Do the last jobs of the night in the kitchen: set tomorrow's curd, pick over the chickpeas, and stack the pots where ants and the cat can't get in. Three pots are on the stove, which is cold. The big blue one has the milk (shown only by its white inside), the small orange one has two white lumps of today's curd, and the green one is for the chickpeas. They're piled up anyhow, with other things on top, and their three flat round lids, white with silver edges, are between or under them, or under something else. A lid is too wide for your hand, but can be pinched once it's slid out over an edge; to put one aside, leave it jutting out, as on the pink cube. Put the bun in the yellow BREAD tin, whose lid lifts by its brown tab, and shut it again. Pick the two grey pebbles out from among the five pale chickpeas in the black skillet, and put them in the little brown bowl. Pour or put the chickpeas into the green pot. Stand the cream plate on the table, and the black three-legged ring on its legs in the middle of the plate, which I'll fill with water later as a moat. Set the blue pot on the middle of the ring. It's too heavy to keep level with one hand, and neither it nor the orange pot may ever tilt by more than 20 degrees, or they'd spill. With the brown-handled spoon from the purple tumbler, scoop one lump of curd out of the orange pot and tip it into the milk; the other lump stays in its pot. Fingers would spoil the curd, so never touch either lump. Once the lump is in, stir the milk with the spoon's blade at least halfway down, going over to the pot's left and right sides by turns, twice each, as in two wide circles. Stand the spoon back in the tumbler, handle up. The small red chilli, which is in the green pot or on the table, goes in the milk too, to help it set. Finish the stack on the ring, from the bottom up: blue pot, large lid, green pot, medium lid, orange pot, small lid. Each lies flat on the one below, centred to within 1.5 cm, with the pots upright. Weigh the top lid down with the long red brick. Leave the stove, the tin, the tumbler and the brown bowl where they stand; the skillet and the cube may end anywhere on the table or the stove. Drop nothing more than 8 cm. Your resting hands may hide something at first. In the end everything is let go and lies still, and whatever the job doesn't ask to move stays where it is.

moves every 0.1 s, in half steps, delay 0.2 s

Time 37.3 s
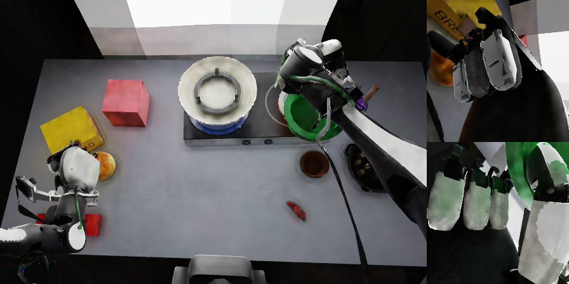C569 R559676347490598481458479412003 L397695305444582514525501597000

R537506432500522498500
R530504455498514498500
R534506454498514498500
R533510444502518500500
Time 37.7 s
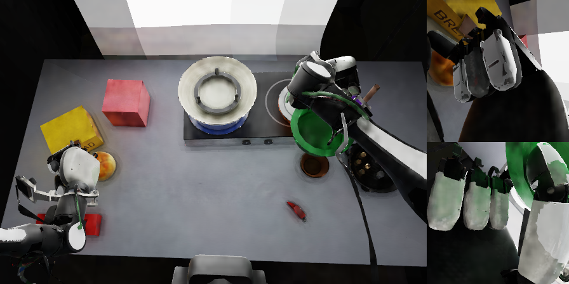C569 R565678335488598481447478418003 L397695305444582514525501597000

R539514430500520498500
R532510452498514498500
R530512456498514498500
R530518449500518500500
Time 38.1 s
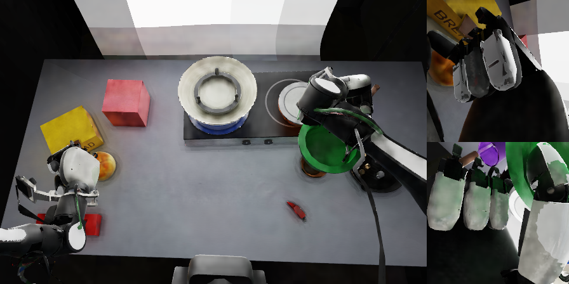C569 R571680325487598483438478424003 L397695305444582514525501597000

R535524434498518498500
R528514453498512498500
R530516456500514498500
R530524451502518500500
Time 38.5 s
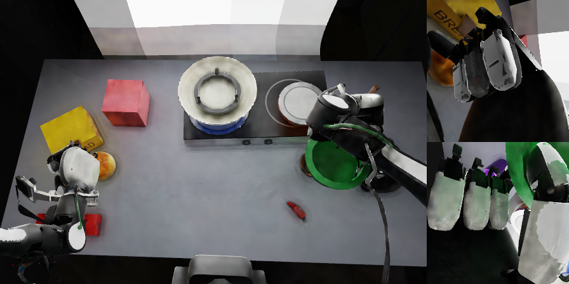C569 R575684315485598484431478431003 L397695305444582514525501597000

R535532436498518498500
R528518455498512498500
R526520457498512498500
R526530451500516500500
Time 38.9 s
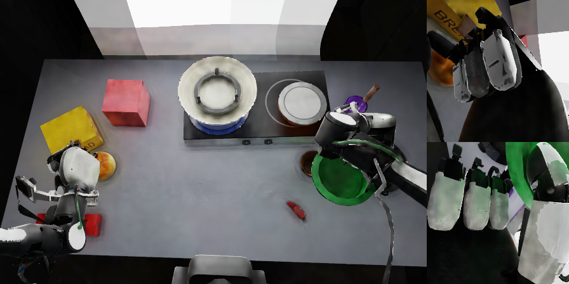C569 R580689306484598486424479439003 L397695305444582514525501597000

R533536438498516500500
R524522459498510498500
R524522461498512498500
R526530453500516500500
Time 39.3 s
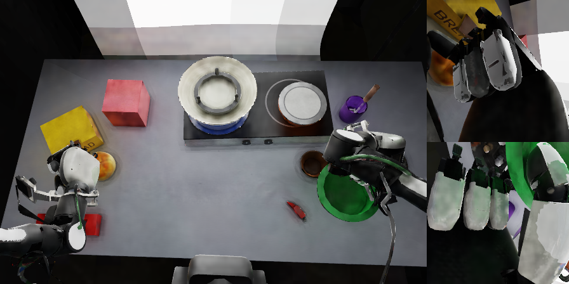C569 R584694297483598487418479447003 L397695305444582514525501597000

R529538439498516500500
R524522459498510498500
R524522461498510498500
R526532455500514500500
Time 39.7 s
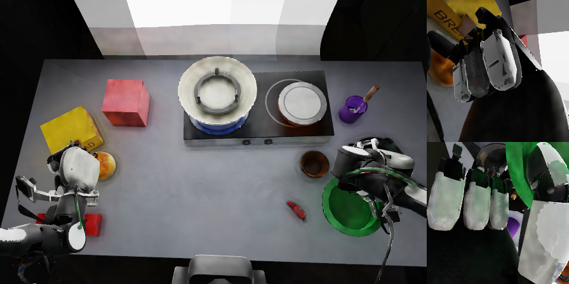C569 R588700288482598489413479455003 L397695305444582514525501597000

R522528457498512500500
R517522469498508498500
R511524481
R507530488500502500500
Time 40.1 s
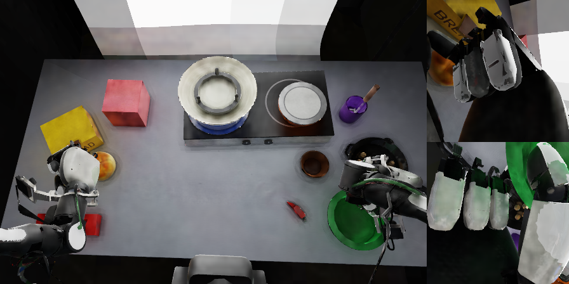C569 R592705281481598492410479462003 L397695305444582514525501597000

R502534494
R498522500500500500540
R498510502498500500540
R500502502500500500533
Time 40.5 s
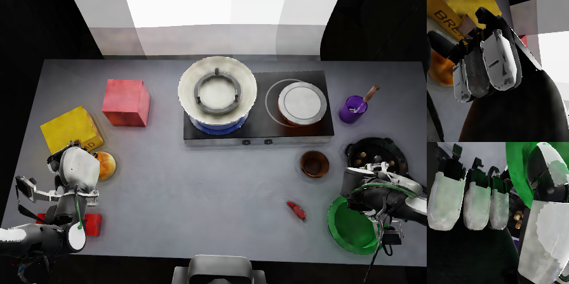C569 R593710279481598492409479463007 L397695305444582514525501597000

R502500502500500500521
R500500500500500500513
R500500500500500500509
R500500500500500500507
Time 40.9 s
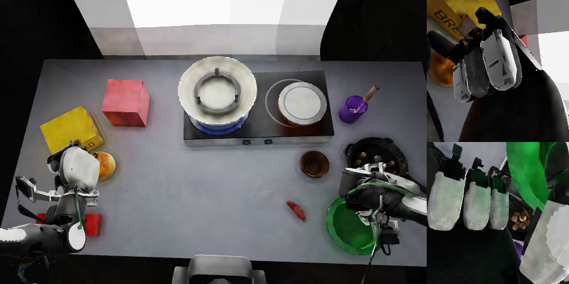C569 R592711280481598491409479463033 L397695305444582514525501597000

R500500502500500500506
R500500500500500500505
R502500500500500500505
R504478502
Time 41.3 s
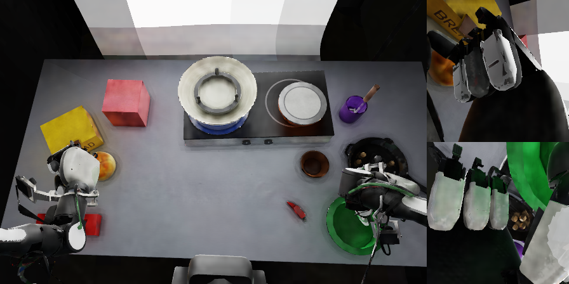C569 R593711280481598491409479463036 L397695305444582514525501597000

R508456504
R512442505
R514438503
R510462502
R504484500
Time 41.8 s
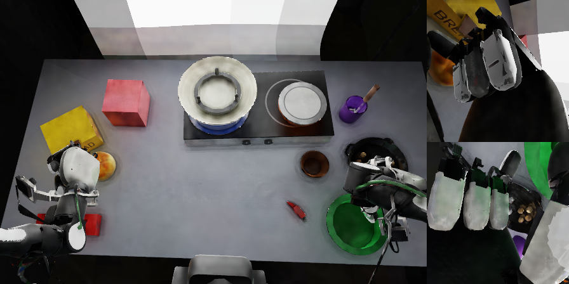C569 R594703281481598491410479462037 L397695305444582514525501597000

hold
hold
hold
hold
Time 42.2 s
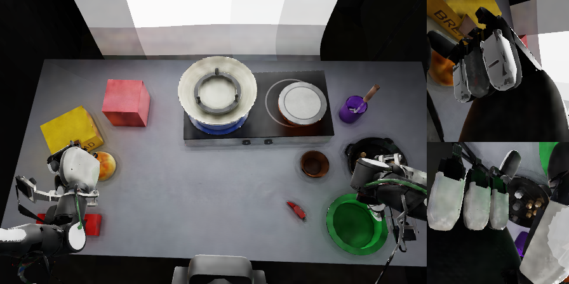C569 R595699281482598492409480463037 L397695305444582514525501597000

L498506504506506502500
L500512510512512503500
L501522512516520507500
L503528514518524507500
L501534514518526507500
L501534514520526507500
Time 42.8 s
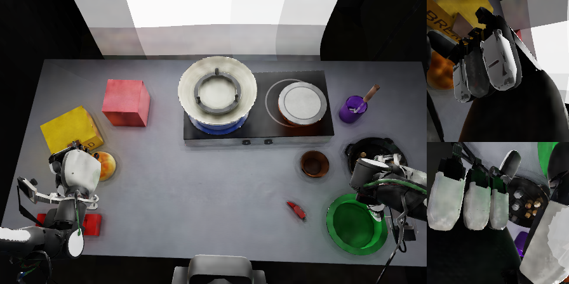C569 R595699281482598492409480463037 L397697308444577530537491593000

L501534514520528509500
L501532512518526507500
L500524506512516503500
L500520506510512504500
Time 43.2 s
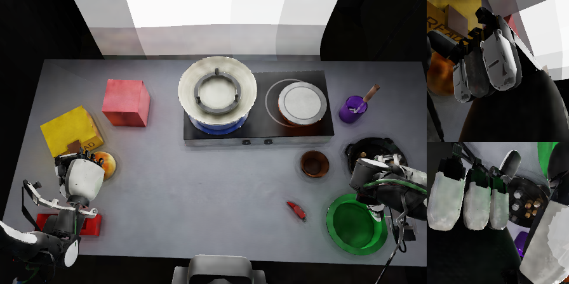C569 R595699281482598492409480463037 L397702312448568551554481582000

L502518508510514504500
L500518508510514504500
L500516506508510504500
L500514506510510504500
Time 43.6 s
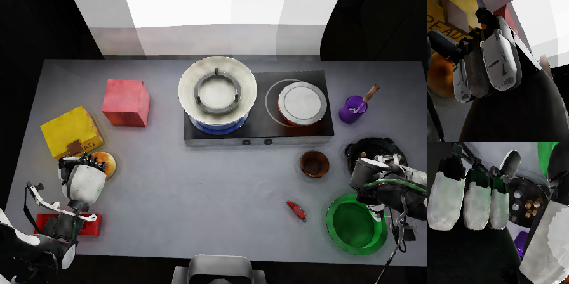C569 R595699281482598492409480463037 L397705313451563560562477575000

L500514506510512504500
L498514504508510504500
L500510500502506502500
L500504500
